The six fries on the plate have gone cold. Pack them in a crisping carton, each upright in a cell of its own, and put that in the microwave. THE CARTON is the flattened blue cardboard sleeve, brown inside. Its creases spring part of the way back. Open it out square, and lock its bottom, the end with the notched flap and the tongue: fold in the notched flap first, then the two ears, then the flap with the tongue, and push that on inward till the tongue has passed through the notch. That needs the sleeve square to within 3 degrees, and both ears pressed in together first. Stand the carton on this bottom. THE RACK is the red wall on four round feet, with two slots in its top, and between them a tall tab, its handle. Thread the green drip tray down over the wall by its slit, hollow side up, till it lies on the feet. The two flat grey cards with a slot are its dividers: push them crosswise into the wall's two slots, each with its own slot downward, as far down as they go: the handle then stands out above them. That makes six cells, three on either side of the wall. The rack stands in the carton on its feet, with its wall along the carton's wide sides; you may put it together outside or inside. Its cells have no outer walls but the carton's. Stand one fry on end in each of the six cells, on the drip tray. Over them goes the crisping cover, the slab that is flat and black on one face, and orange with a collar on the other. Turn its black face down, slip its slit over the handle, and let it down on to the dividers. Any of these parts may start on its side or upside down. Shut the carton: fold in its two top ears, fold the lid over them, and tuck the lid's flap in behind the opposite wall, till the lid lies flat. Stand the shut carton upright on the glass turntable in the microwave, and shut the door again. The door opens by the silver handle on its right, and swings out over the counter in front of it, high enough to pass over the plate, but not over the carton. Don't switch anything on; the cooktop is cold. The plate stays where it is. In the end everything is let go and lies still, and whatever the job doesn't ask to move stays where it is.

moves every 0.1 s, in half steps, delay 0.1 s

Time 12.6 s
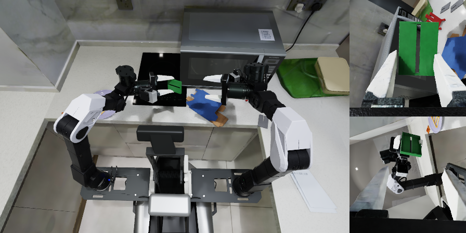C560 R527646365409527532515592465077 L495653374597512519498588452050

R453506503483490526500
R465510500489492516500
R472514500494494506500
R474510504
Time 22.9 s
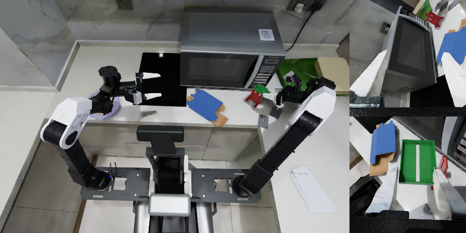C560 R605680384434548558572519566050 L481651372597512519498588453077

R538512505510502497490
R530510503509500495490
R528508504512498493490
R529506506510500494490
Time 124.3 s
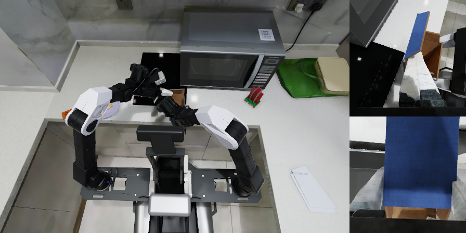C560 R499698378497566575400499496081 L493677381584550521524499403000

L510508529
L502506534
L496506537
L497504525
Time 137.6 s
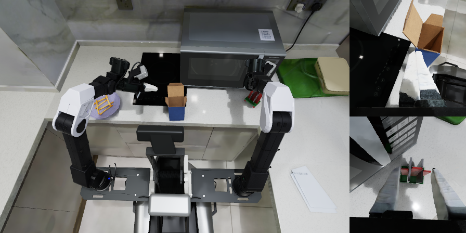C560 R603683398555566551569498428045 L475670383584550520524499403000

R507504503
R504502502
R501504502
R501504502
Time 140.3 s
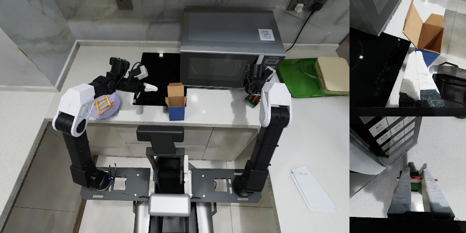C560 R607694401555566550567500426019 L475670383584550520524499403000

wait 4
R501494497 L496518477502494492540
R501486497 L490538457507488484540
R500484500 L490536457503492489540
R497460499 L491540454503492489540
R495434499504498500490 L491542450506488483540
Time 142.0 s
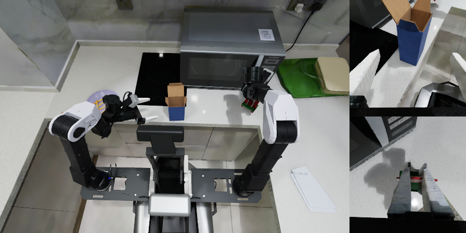C560 R596683386550569553575497434019 L471685366588528538540500408101

R457466479508490502490
R448468471508488502490
R435466462507484500490
R457468479508488502490
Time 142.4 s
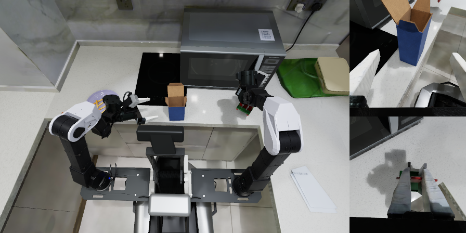C560 R587680380546568557580497440019 L471685366588528538540500408101

R455468480508488502490
R445468474505488501490
R429466468505484501490
R453472484507488503490
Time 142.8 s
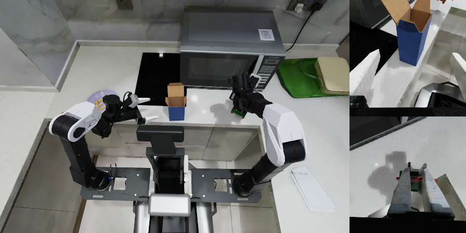C560 R578676374542568560584496446019 L471685366588528538540500408101

R452472487507488503490
R441470479507486503490
R426464477507482503490
R451468488508488505490
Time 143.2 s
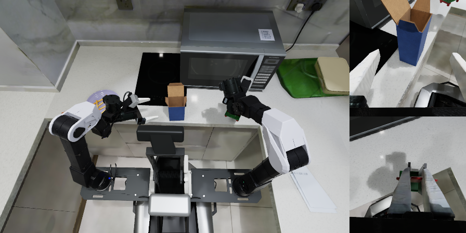C560 R568674369537569563588496453019 L471685366588528538540500408101

R448470491508488505490
R436470487507486503490
R423466483507482503490
R448474491505488504490
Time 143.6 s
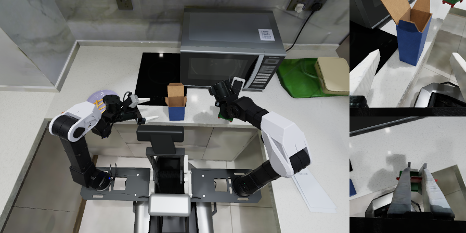C560 R558670366531568566592497460019 L471685366588528538540500408101

R448474494505488504490
R435472492505486504490
R418470491505482504490
R444480496504488502490
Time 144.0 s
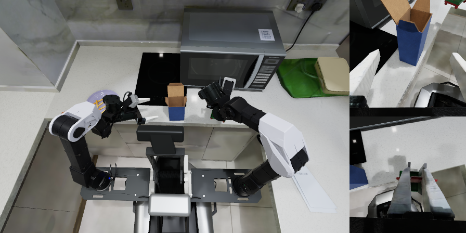C560 R547666363525567569595498468019 L471685366588528538540500408101

R445480498502488503490
R434476495502486503490
R416470496503482505490
R443482499502488503490
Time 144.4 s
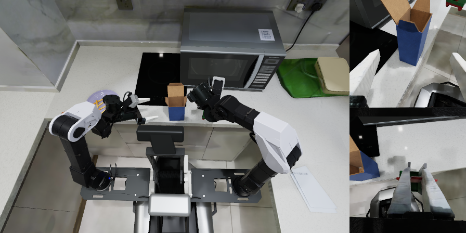C560 R537662362519567571597498476019 L471685366588528538540500408101

R444484503502490503490
R434478502502488503490
R416472504503484505490
R443484502502490503490
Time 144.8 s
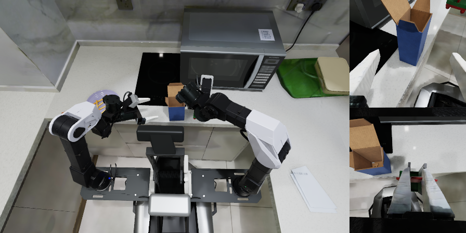C560 R526659361513567573599498485019 L471685366588528538540500408101

R443486506502490503490
R432482508502486503490
R422476509503484505490
R444486508501490502490
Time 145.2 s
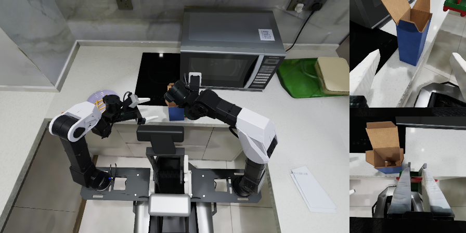C560 R515656362507567574600498492019 L471685366588528538540500408101

R453490512501492502490
R456490512500492504490
R459488513500492504490
R465490512501494502490
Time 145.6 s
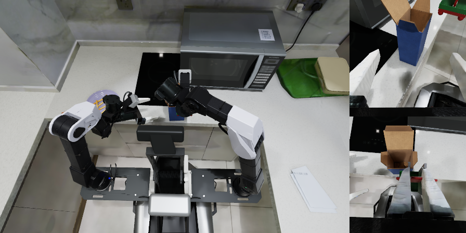C560 R507654364503567574600498497019 L471685366588528538540500408101

R468492510502496503490
R472494507500494504490
R476494507500494504490
R478490506
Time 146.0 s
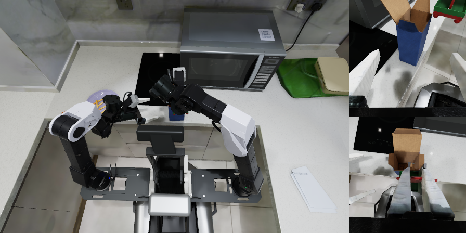C560 R502653365501567574600498500019 L471685366588528538540500408101

R480488505
R478490506502496503490
R483494503
R489496502
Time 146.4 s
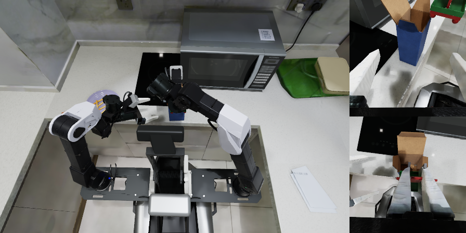C560 R500652366500567574600498501019 L471685366588528538540500408101

R493492500
R493490500
R494490501
R494492501
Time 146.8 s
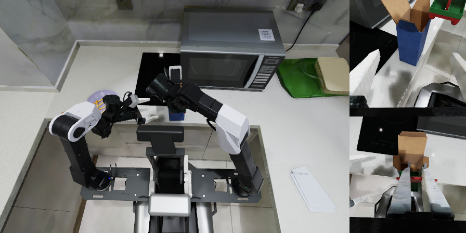C560 R500653366500567574600497502019 L471685366588528538540500408101

R496494500
R497496499
R499496498
hold
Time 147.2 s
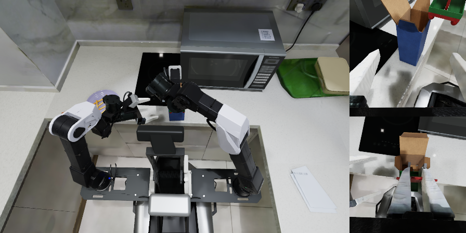C560 R499652366499567574600499502019 L471685366588528538540500408101

hold
hold
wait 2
R499502522
R501504544
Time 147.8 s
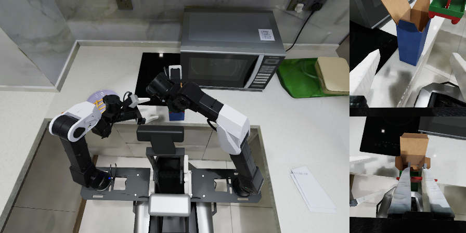C560 R499652366498567575600499503019 L471685366588528538540500408101

R503508556
R504514554
R501514544
R502516534
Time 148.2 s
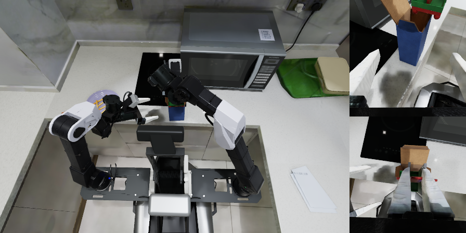C560 R498652374497566575600500504019 L471685366588528538540500408101

R500518528
R502516522
R502512520501500502490
R503514512
